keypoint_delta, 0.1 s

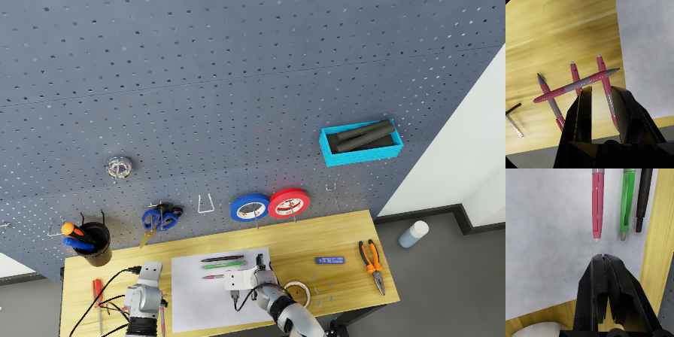R 6 1100 266, -21 91 35, -8 -38 92, 3. L -258 1069 194, -2 98 19, 99 4 -10, 19. Camera 1132, 1 87 49, 100 -1 0

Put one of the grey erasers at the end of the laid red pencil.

R499508499501498505501501496 L500500501504500501494501495
